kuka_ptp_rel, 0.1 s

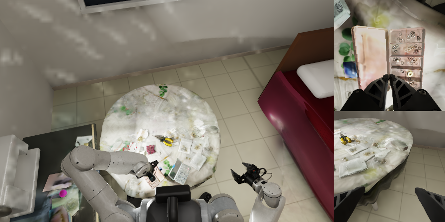R joints -128 -75 149 -122 8 29 72, 260 -399 124, 75 33 -57, 40 -92 0, 82. L joints 147 55 -119 -128 -14 15 -29, 295 106 54, 11 -17 -98, -52 83 -20, 2. Camera -82 21 1309, 54 -3 -84, -6 -100 -1

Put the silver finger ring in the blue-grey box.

L: PTP_REL {A1 -1.80, A2 1.79, A3 -2.62, A4 0.31, A5 -1.32, A6 -2.95, A7 -2.63}
L: GRIP(0.0)
